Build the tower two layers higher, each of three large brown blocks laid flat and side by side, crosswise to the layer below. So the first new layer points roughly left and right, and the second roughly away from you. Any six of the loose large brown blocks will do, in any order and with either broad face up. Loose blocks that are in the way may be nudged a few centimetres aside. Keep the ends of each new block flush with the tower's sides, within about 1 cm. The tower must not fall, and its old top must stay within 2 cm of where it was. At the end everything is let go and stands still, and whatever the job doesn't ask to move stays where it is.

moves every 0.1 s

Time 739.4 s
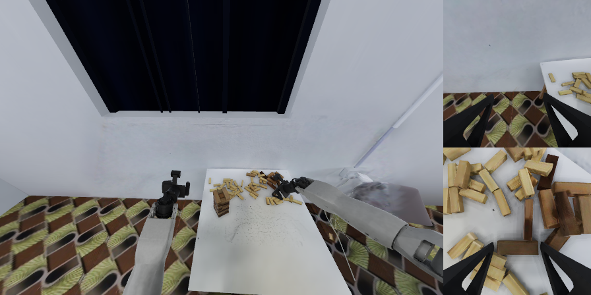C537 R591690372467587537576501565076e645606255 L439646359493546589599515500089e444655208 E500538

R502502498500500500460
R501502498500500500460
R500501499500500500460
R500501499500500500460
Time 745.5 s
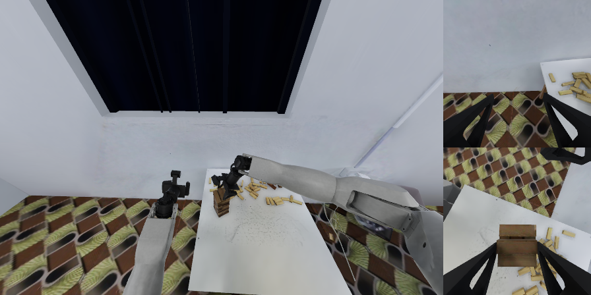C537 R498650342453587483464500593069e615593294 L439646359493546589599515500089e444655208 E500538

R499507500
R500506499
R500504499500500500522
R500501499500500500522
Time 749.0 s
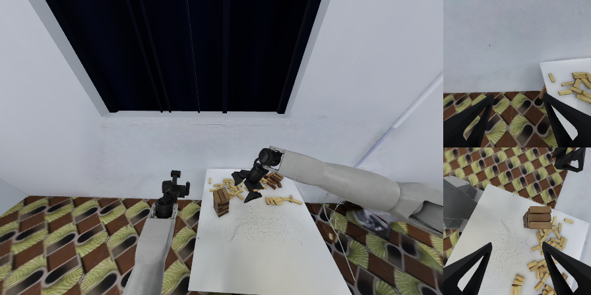C537 R520629330453587483464499593089e637583282 L439646359493546589599515500089e444655208 E500538

hold
hold
hold
hold
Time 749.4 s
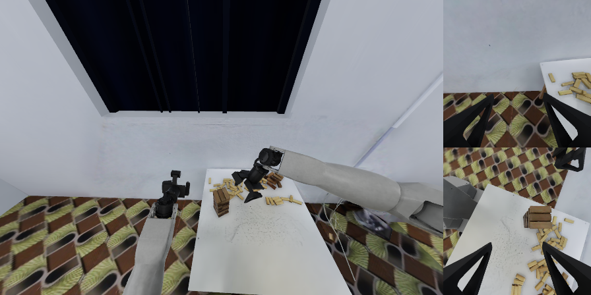C537 R520629330453587483464499593089e638583282 L439646359493546589599515500089e444655208 E500538

hold
hold
hold
hold
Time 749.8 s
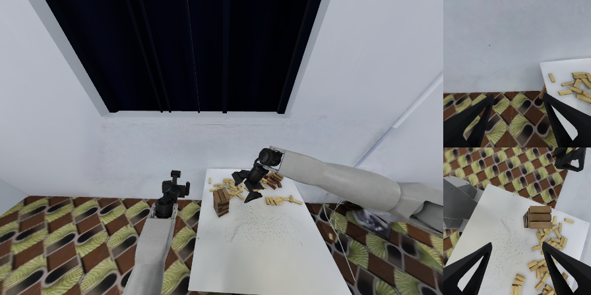C537 R520629330453587483464499593089e638583282 L439646359493546589599515500089e444655208 E500538

done
